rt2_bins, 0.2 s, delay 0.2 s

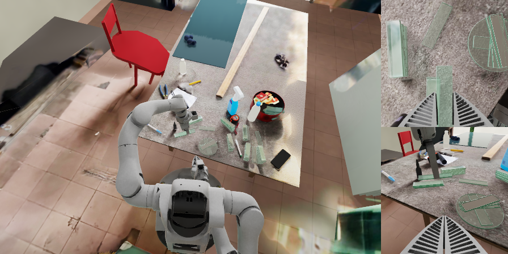R 357 -24 82, 83 17 -53, 21 -98 0, 0. L 559 52 70, 6 -13 -99, -92 -40 0, 27. Camera -161 -2 1323, 52 2 -85, 7 -100 2

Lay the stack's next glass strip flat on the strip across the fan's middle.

0 128 128 128 128 128 128 255 118 107 128 128 129 142 220
